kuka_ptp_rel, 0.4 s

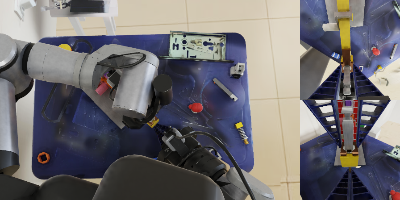R joints -16 -53 64 -123 0 18 -60, 256 15 135, 43 79 -45, 88 -47 0, 5. L joints -71 44 -63 -117 77 89 -58, 270 40 198, -4 -6 -100, 87 -49 0, 26. Camera 138 -1 1166, 18 5 -98, 28 -96 0

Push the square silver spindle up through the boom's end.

R: PTP_REL {A1 3.62, A2 2.21, A3 -1.72, A4 4.83, A5 2.54, A6 -7.17, A7 -0.47}
R: GRIP(0.0)
L: PTP_REL {A1 -0.94, A2 -2.18, A3 -2.12, A4 -0.09, A5 -2.23, A6 1.46, A7 -2.42}
L: GRIP(0.0)
